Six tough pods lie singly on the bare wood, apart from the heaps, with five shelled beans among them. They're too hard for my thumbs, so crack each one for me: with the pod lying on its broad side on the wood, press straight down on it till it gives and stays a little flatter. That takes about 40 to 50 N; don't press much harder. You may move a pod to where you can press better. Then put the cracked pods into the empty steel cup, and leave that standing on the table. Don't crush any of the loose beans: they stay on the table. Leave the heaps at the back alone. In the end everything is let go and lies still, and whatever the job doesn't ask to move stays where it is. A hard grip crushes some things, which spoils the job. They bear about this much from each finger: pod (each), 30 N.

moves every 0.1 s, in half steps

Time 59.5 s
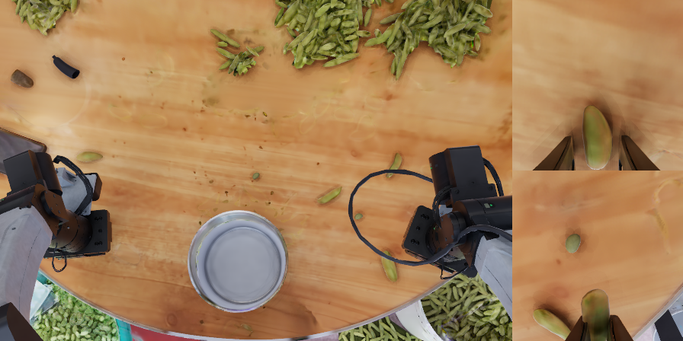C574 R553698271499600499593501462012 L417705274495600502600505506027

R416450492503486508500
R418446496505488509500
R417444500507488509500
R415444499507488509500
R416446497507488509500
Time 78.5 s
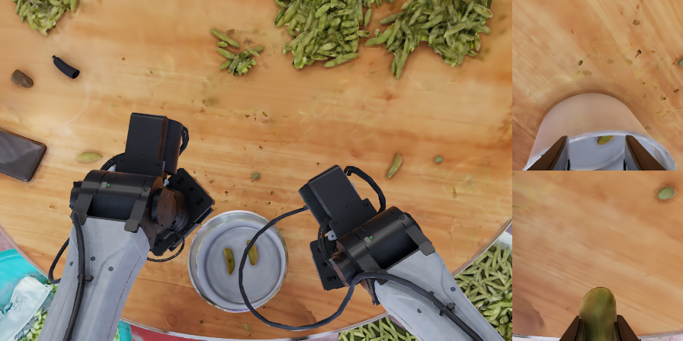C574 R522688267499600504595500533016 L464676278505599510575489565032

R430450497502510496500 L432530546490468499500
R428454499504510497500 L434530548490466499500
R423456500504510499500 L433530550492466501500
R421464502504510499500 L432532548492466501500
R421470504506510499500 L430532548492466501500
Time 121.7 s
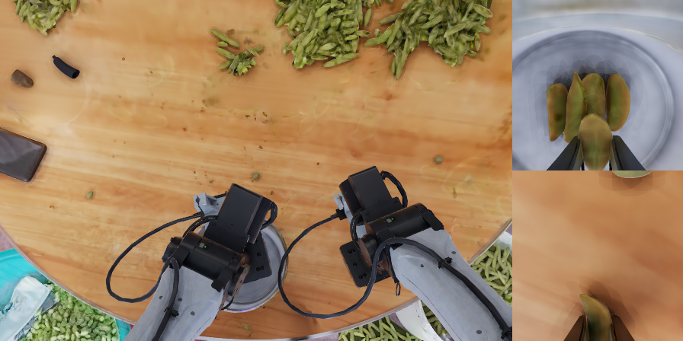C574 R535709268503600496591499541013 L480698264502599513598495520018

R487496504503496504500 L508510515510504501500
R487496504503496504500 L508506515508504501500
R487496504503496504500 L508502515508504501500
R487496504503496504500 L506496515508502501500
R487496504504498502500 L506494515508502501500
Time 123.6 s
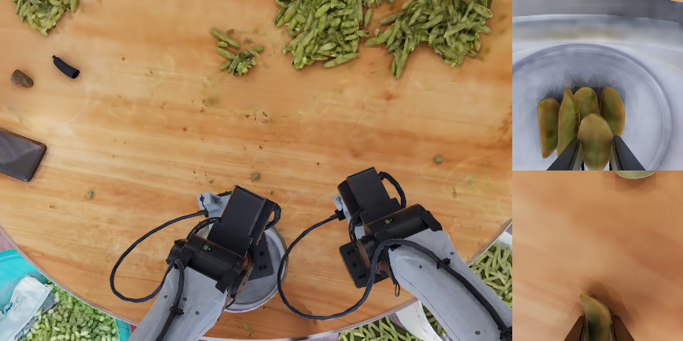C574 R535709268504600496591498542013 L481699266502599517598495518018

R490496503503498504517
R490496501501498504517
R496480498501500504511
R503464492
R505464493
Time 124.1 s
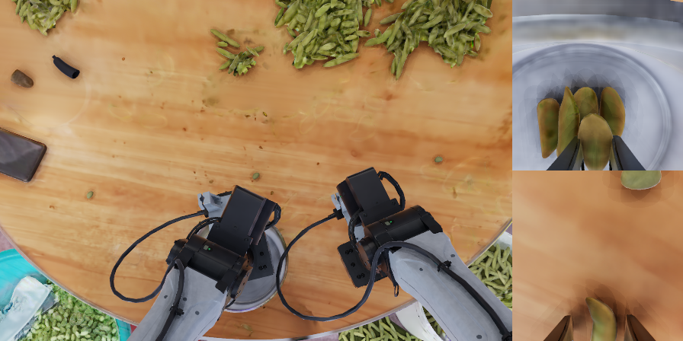C574 R534708268503600498591498542029 L481699266502599517598495518018

R507470495
R506480497
R506484497
R506484499
R504484499
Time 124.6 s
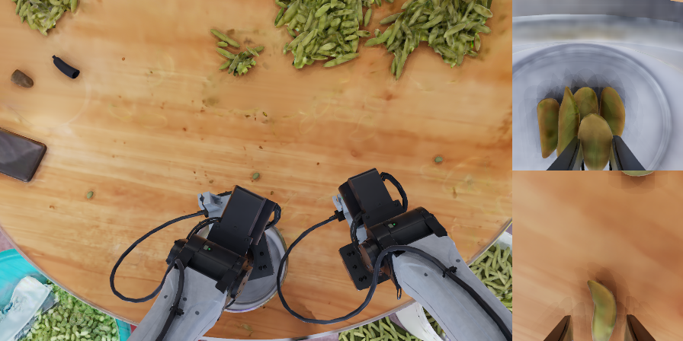C574 R534707267503600497591499542029 L481699266502599517598495518018

R502484502
R499486506
R499490506
R501496504
hold
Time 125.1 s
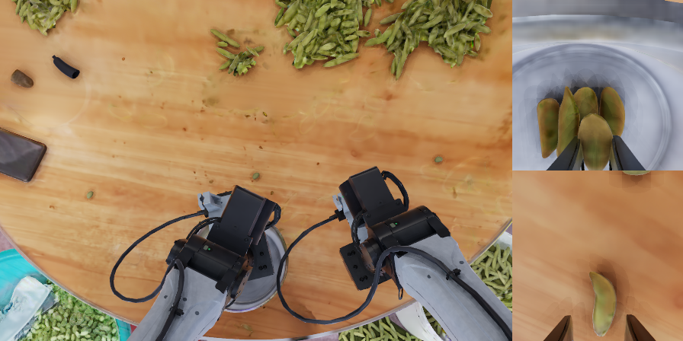C574 R534705267502600497590499543029 L481699266502599517598495518018

hold
hold
hold
hold
R500500502502500500478 L500500500500500500515
R500500502502500500478 L500500500500500500515
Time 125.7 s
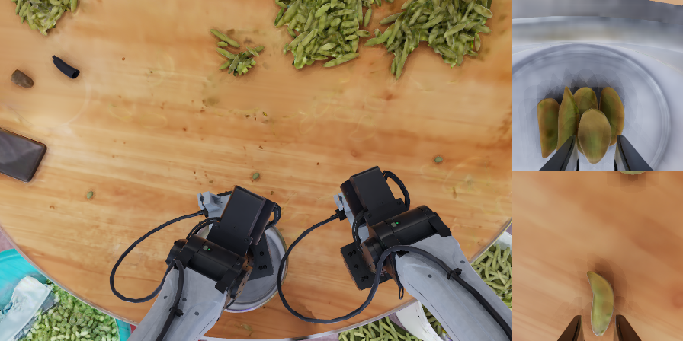C574 R534705267503600497591499542011 L481699266502599517598495518027

R500500502502500500490 L500472500500500500509
L500444500
L498420500
L495412495
L480424479494498503500
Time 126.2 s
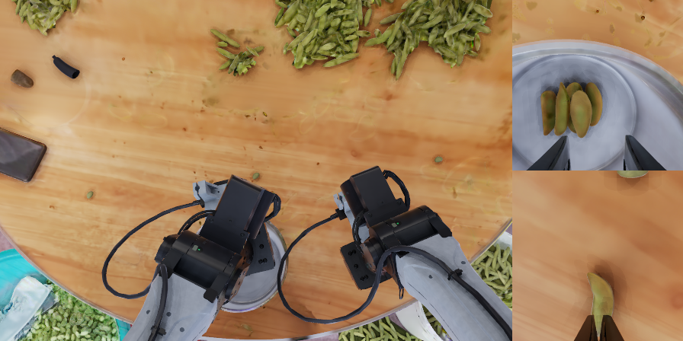C574 R534705268502600498591499542005 L482686268504598521598492518032

L470434466489498505500
L459450457489500505500
R502502496 L449460455489498505500
R502502496 L439474452491500505500
R502502496 L436484450492500503500
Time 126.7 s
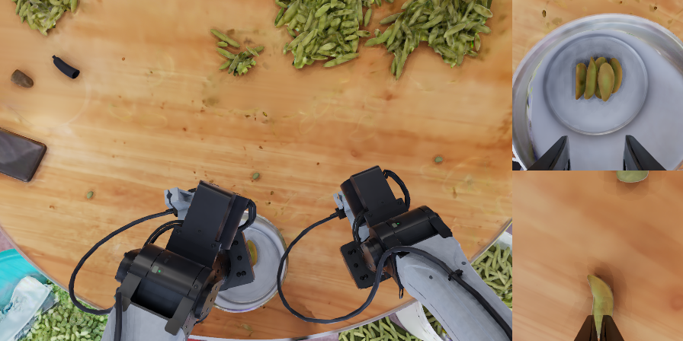C574 R534705268502600499591499542005 L474674262503598521598493520032

R502504496 L430494445492502503500
R502504496 L427504436490502503500
R505506491 L428508434490504503500
R510508485 L431508437490504501500
R508514487 L433506437490506501500
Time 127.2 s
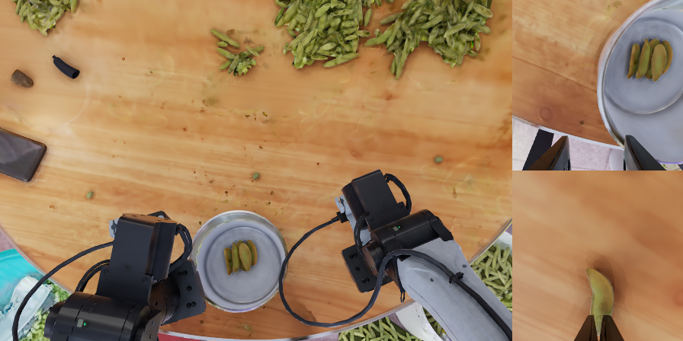C574 R535706266502600498591499542005 L459671252501598521597494524032

R505516495 L433506439490506501500
R500518500 L435508437490508499500
R500520502 L435508437490510499500
R500526500498500500500 L441508438490512499500
R502532498 L445506439490512497500
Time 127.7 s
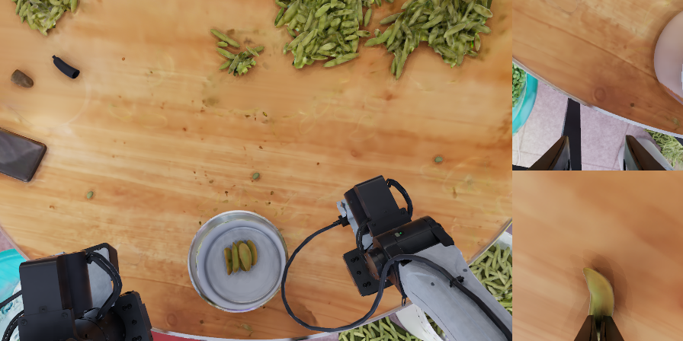C574 R535707266502600499591499542005 L444670242499598521596496527032

R503544494494500497500 L456508446490514497500
R505556491492500497500 L466508453491514495500
R506568487490500497500 L488510470493516495500
R508580483491500495500 L500512482495514493500
R508588481491500495500 L509510491497512494500
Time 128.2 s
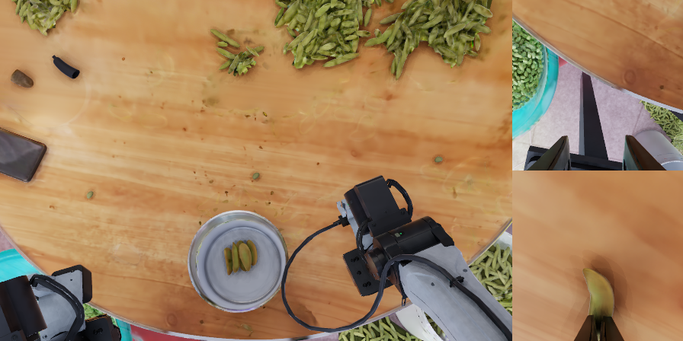C574 R535708266502600499591499542005 L437669236499598518597497524032

R508592485491500495500 L509510495497508494500
R506590487490500497500 L509512495497504494500
R506596485490500497500 L507512495495502495500
R506600485490500497500 L504510497497500496500
R506604483490500497500 L502506498
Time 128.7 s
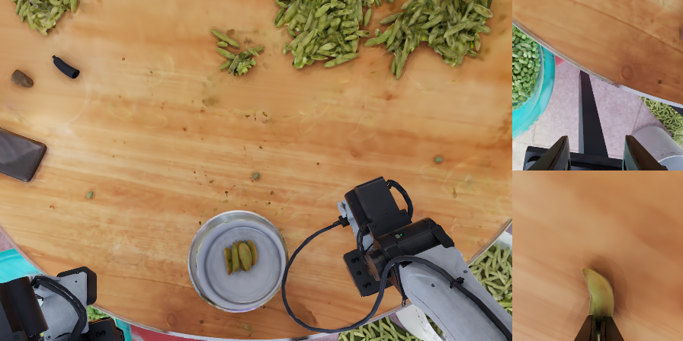C574 R535708266502600500591499542005 L438670236501598518598496521032

R508606483491500495500 L502504500
R508606483489500495500
R508610481489500495500
R508614481488500497500
R509618479489500495500
R509620479489500495500
R509626477489500495500
R500500500500500500500
hold
R500498496
R503504492
R503488494
R503472494
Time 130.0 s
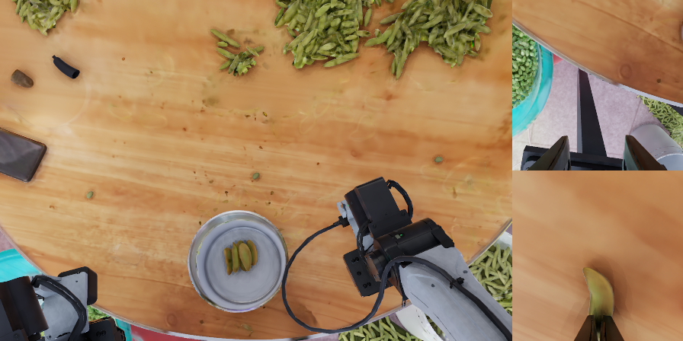C574 R535708265502600499591499542005 L438670236502599517598495521032

R503472494
R500476500
R500486502
R500492502
R498492504
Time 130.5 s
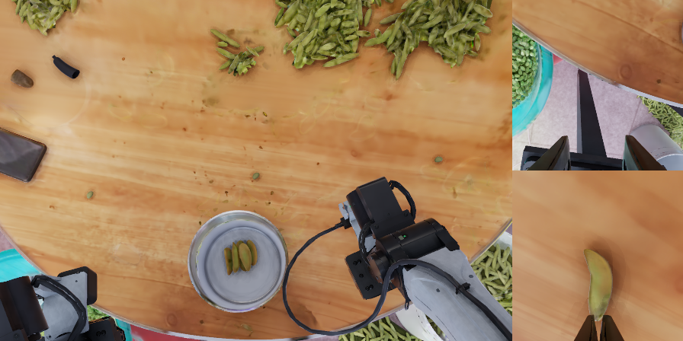C574 R536705264502600498591499542005 L438670236502599517597495522032

R498492504
R498494504
hold
hold
hold
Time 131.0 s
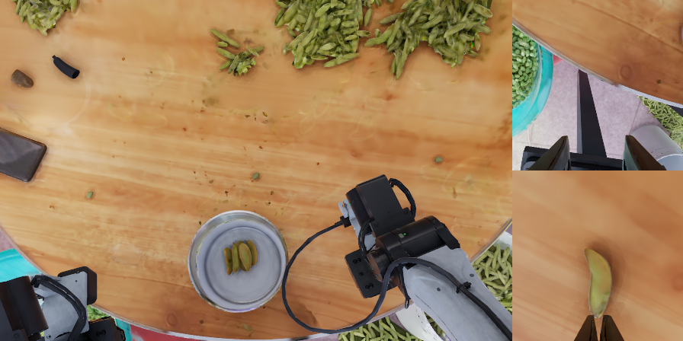C574 R536704265502600498591499542005 L438670236502599517597495522032

hold
hold
R497506506500500500522
R495508509500500500522
R495514509498500500512
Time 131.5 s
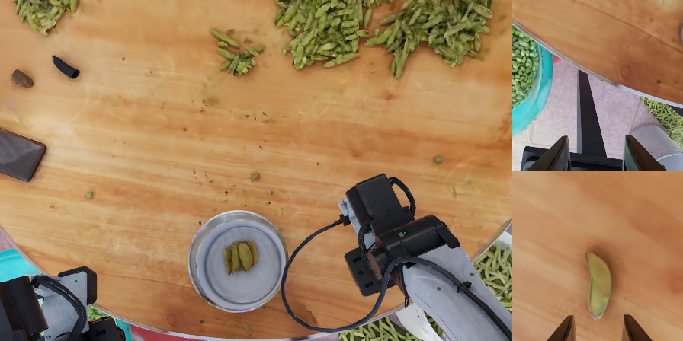C574 R535704266502600499591499542026 L438670236502599517597495522032

R495522507
R498528504
R498528504
R498526504
R500528500
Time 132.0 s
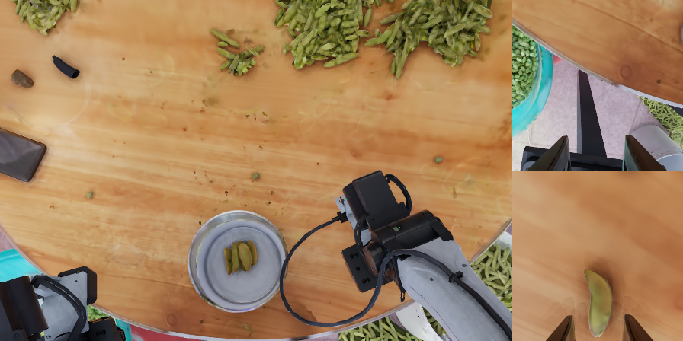C574 R535706267502600499591499542027 L438670236502599517597495522032

R500530496
R503528492
R503526490
R503522488
R503520488
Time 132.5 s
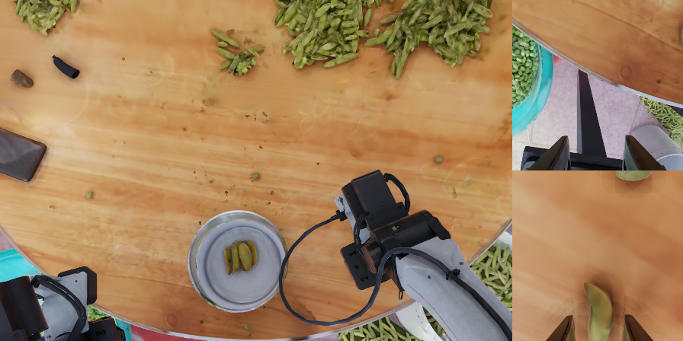C574 R534707268502600500591499542027 L438670236502599517597495522032

R503520488
R503520488
R503516488
R503510494
hold
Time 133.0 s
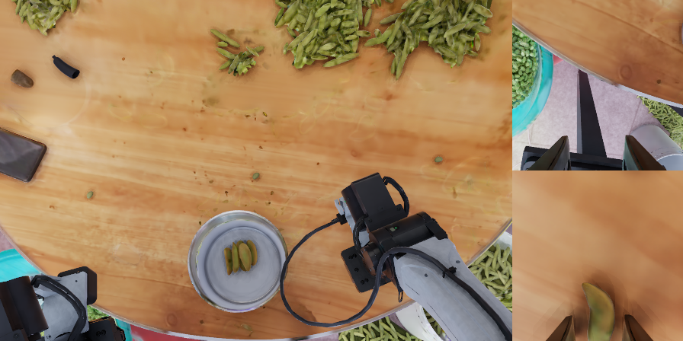C574 R535710266502600498591499542027 L438670236502599517597495522032

hold
R500502498500500500495
R500502498500500500495
R500502498500500500492
R500502498500500500492
R500502498500500500492
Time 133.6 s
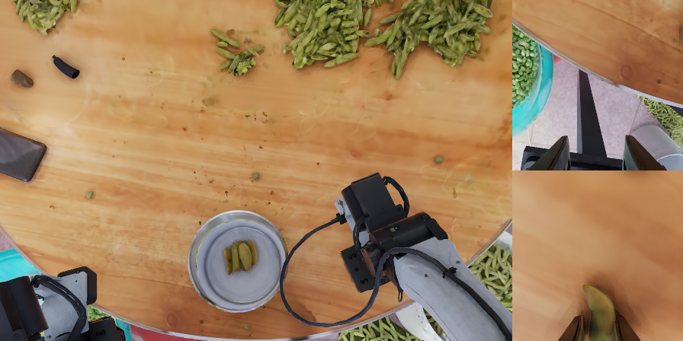C574 R535710267502600498591499542016 L438670236502599517597495522032

R502502496500500498492
R502500496498500498495
R502500496
R499474496500502500500
R494446497
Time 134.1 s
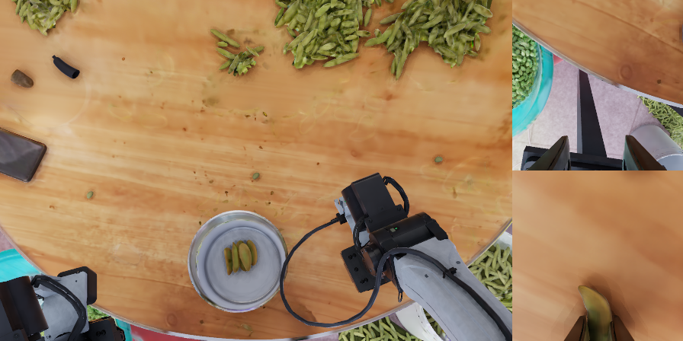C574 R535710267502600498591499542013 L438670236502599517597495522032

R484422498501504504500
R471398506505506507500
R454392510507508509500
R447396503505508509500
R442406495501508508500
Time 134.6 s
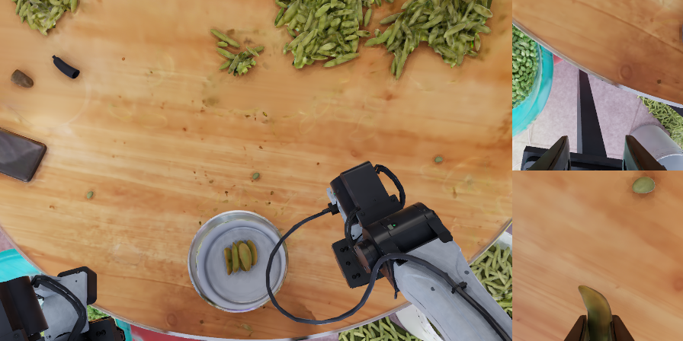C574 R529695268500600500592500540013 L438670236502599517597495522032

R441410491501510510500
R435414492503510510500
R430418495503510510500
R422428496503510510500
R418440498503512510500
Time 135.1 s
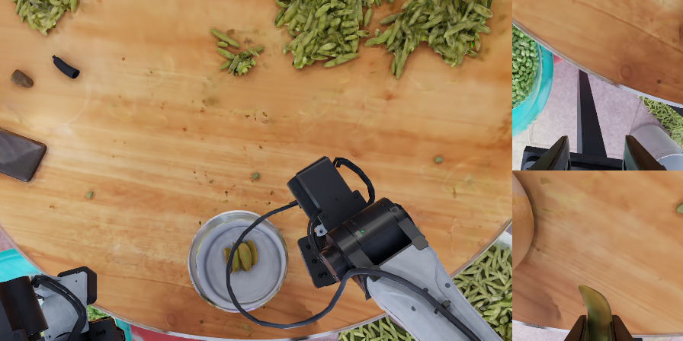C574 R515683268495600504592504538013 L438670236502599517597495522032

R416460496499512510500
R414472495499512508500
R411478499499512510500
R409478503503512510500
R407480504502512512500
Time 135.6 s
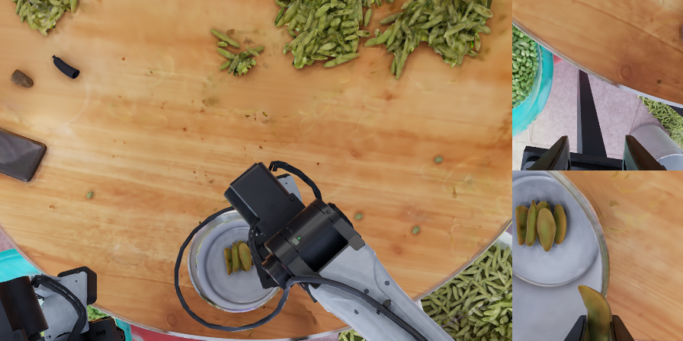C574 R499681268491600503593507535013 L438670236502599517597495522032

R404480506502512512500
R406490506504512513500
R408498507504512513500
R423512506504512513500
R432520512506510513500
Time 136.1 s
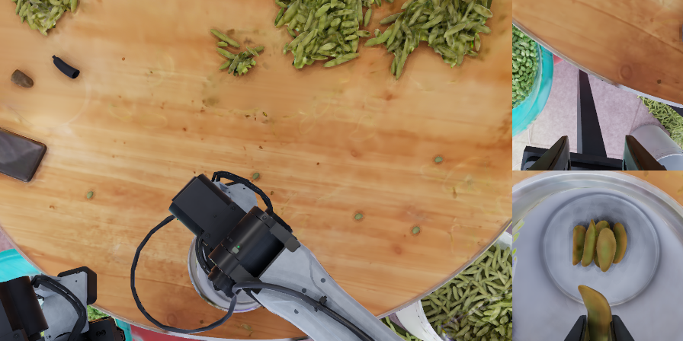C574 R484684267488599504595510531013 L438670236502599517597495522032

R446536513506510515500
R456546513506510515500
R469538506505508511500
R473536507505506511500
R475528507507504511500
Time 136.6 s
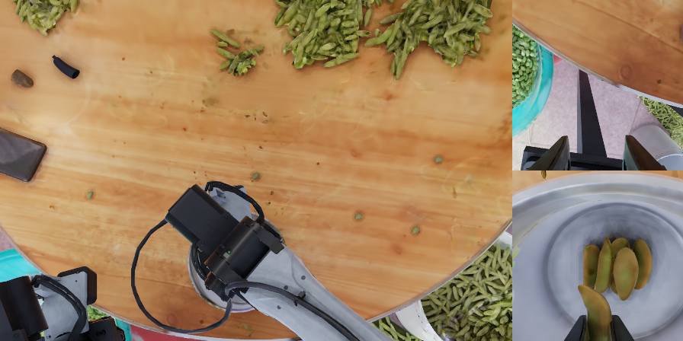C574 R480693268486599505596512527013 L438670236502599517597495522032

R477528507507504511500
R479518507505502511500
R477512507505502511500
R479510507505502509500
R483512506503502506500
